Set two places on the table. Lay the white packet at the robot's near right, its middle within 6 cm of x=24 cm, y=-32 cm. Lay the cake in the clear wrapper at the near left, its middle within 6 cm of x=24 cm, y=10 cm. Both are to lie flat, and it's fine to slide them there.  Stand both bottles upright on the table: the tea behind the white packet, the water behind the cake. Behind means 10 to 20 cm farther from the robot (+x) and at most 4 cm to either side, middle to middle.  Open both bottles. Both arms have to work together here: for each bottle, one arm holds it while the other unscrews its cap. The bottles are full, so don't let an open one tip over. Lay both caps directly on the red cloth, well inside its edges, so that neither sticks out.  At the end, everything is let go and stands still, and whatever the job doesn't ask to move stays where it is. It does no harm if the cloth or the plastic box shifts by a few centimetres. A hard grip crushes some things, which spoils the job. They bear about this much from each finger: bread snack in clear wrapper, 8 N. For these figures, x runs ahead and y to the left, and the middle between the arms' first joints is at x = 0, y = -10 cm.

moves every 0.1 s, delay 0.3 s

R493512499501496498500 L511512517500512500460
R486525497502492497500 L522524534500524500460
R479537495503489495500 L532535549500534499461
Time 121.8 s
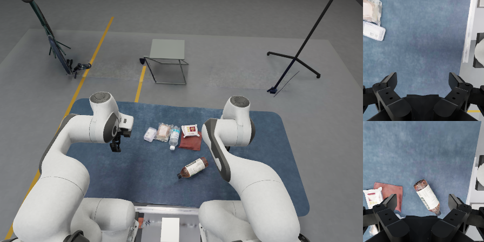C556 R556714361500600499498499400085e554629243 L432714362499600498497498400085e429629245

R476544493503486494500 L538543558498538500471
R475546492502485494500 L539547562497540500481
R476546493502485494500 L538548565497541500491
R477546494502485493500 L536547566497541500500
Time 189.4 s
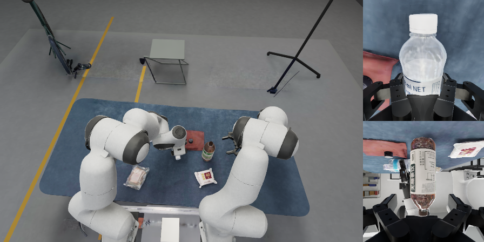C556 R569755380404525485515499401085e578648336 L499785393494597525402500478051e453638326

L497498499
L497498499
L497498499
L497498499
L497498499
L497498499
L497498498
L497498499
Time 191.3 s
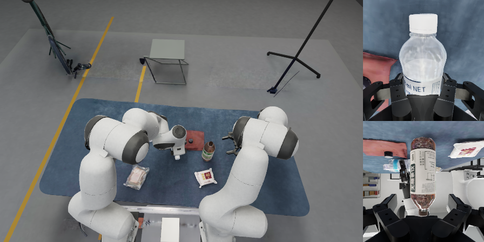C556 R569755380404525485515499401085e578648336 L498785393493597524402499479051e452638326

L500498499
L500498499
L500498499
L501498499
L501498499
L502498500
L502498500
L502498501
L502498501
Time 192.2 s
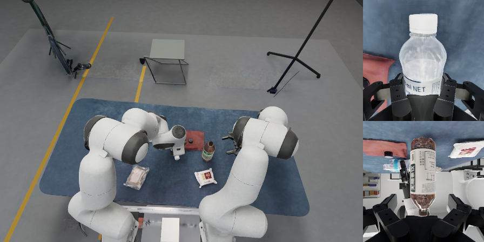C556 R569755380404525485515499401085e578648336 L497785393493597524402498478051e452638326

L502498502
L501484501500500498490
L500469501500499497490
L495456500499495491490
L488447499498492486490
L481450497496489482490
L476456495496488480490
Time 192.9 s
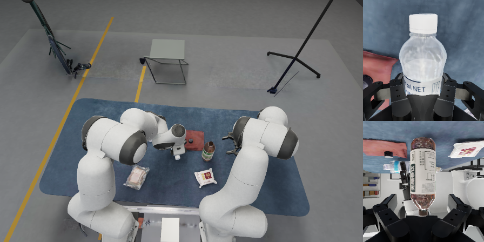C556 R569755380404525485515499401085e578648336 L498781393495597522403501477051e450636324

L474468494496488478490
L475479495496489480490
L482488497498492485490
L482491500498491485490
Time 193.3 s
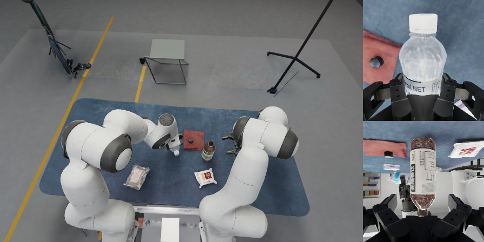C556 R569755380404525485515499401085e578648336 L494768392510598515407515465051e441629315

L483490501496489483490
R497483500502500490500 L482489502494488481490
R494465500503500481500 L479487502492488481490
R490447499504500472500 L478486503490488481490
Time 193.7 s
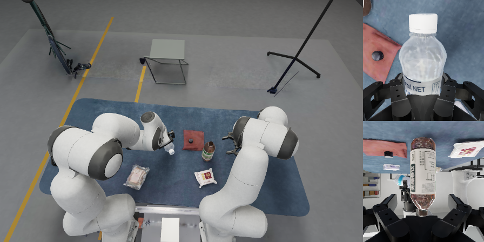C556 R569755380404525485515499401085e578648336 L487765389524597510414526455051e436626309

R487433496505499468500 L479485503489488480490
R479431493506500466500 L480484504488488480490
R473437489506501466500 L481483506488488479490
R461452486506501467500 L480483507487488479490
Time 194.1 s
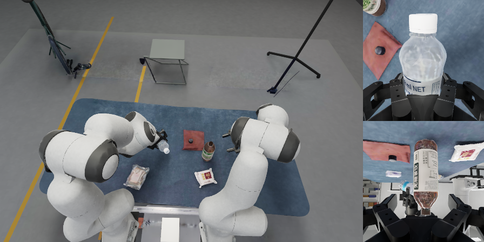C556 R569749382410541486515500401085e573639327 L479763386543590503428536440051e433625306

R452465485505501467500 L479484508486488479490
R438479486505501467500 L478485507485489479490
R430488487505501467500 L478488508484489479490
R426494488506501467500 L478491508482489479490
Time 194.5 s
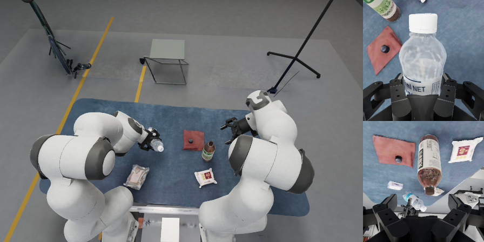C556 R562731383429570489516500401085e563624299 L471760383559581497443538427051e430624305

R426497489506501466500 L478495508481489479490
R428499491506502469500 L477499507479491480490
R428501494506502471500 L476502506478492480490
R428504497505502477500 L475504505477493480490
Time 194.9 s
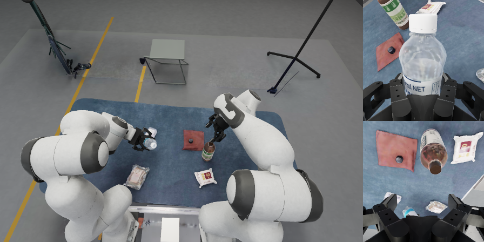C556 R540727382456589492517500401085e559621279 L464756382573568493459536416051e424625307

R427508499504502481500 L474507505477494480490
R425511502502502486500 L473509505476495480490
R421514507501502490500 L472510504475496480490
R417516510500502492500 L474513505477497482490
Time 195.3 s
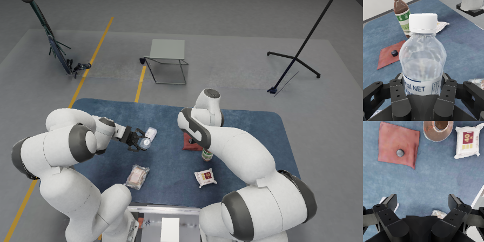C556 R515726379482598497517501401085e554621273 L458755381585552488472525407051e413629313

R415518512499502493500 L476517504479498484490
R413519512499502493500 L483523505484499489490
R411519513499502493500 L490528505489501493490
R412519513499502494500 L494531504492502496490
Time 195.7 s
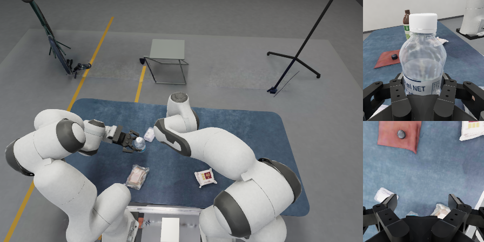C556 R495728378491600500516502401085e550621278 L451756380592536484479512403051e401636319

R413519513499502495500 L496532503494502497490
R419520512498502497500 L496531503495502499490
R424520512498502497500 L496531503495502500490
R445526512498502497500 L496530503496502501490
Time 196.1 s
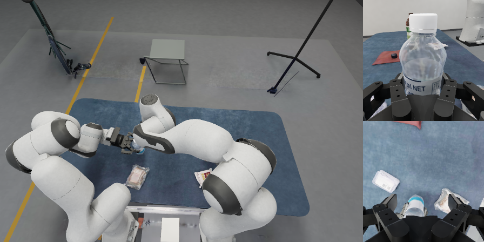C556 R467733378497600502517502401085e541623294 L448761380595526483482504402051e392644324

R464531512498502497500 L497530503497502502490
R482533511498502497500 L497526502497502502490
R491533512499502497500 L497522502497503502490
R495526512500502498500 L496518501497503502490
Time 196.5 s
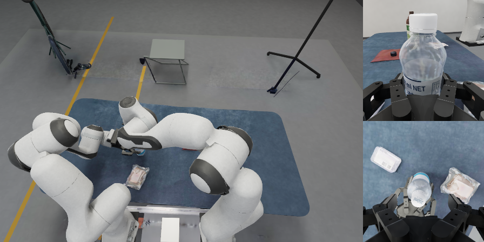C556 R447739379498600501517502401085e533629307 L448766381596524483482503402051e389649327

R495520511 L496516501498503502490
R495511510 L496516501497502502490
R495506510 L496515500497502502490
R495503510 L496516500497502502490
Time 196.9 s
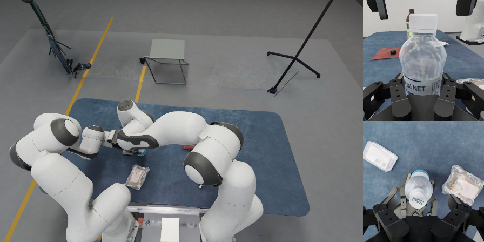C556 R444748379499600499516499401085e529632313 L448768381596524483482502402051e388650328

R495502510 L496516500497502502490
R496502509 L496515500497502502490
R496503509 L497515500497502502490
R497503508 L497515500497502502490
R497503506 L497515500497502502490
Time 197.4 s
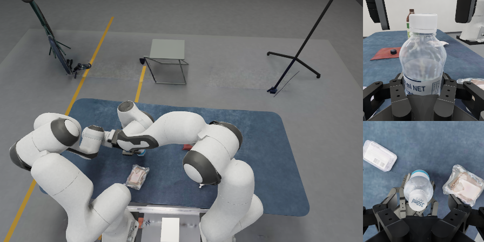C556 R444749380499600499516499401085e529633314 L448768381596524483482503402051e388650328

R498503506 L497515500497502502490
R498502506 L497515500497502502490
R498502506 L497514500497502501490
R498502506 L498511501
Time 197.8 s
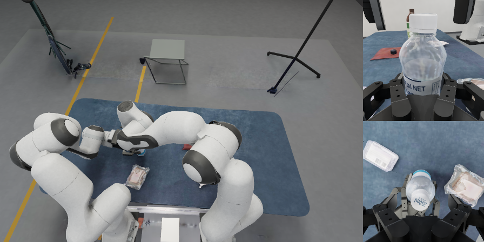C556 R444749380499600499516499401085e529633315 L448768381596524483482502402051e388651329

R498502505 L499506501
R498503505 L499503501
R498503504
R499502504
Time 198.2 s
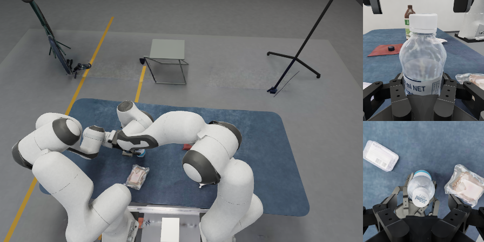C556 R444749381499600499516500401085e529634315 L448771381595524481480501402051e388653330

R499501503
R499501503
R499501503
R499501503
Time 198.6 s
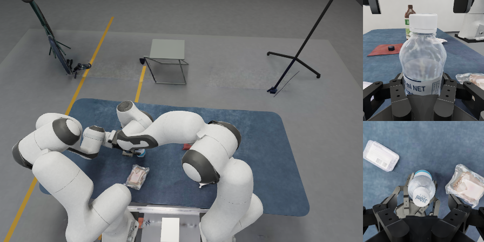C556 R443749381499600500515500401085e528634315 L448771381595524481480501402051e388653330

R500501503
R500501503
R500501502
R500501502
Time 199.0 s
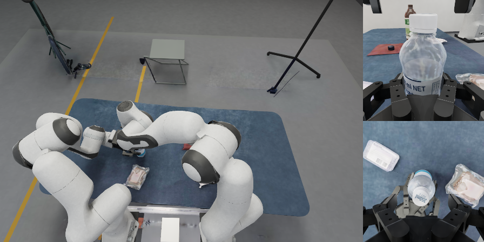C556 R443749381499600500515500401085e528634315 L448771381595524480480500402051e388653331

hold
hold
hold
hold
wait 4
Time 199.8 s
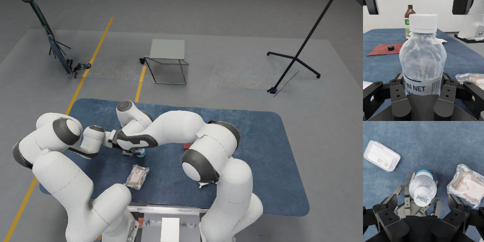C556 R443750382499600500515500401085e528634316 L448771381595524480480500402051e388653331

hold
R500500500500500500461
R499500501500500500461
R499500501500500500460
